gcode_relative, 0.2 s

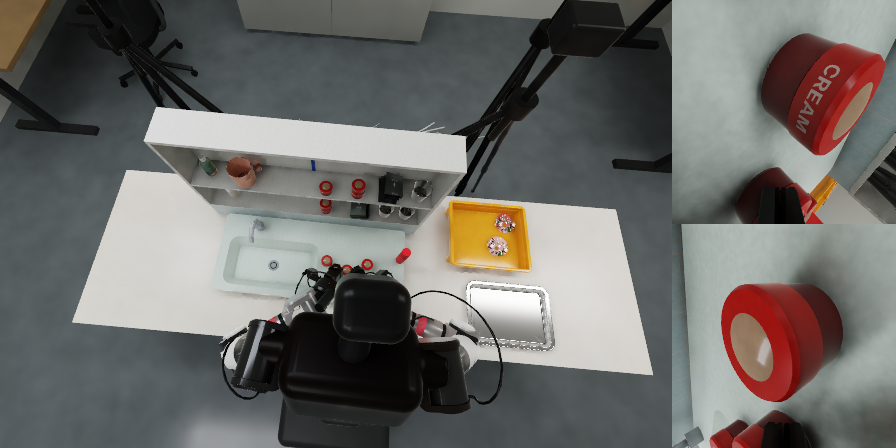R 287 -25 90, 60 32 -73, -66 -31 -68, 0. L 286 45 94, 68 -20 -71, 73 4 69, 0. Camera 66 49 1331, 32 2 -95, 8 -100 1

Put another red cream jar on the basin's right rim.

T1 G91 G1 X0.2 Y-7.7 Z1.0
T2 G91 G1 X0.0 Y7.4 Z1.4
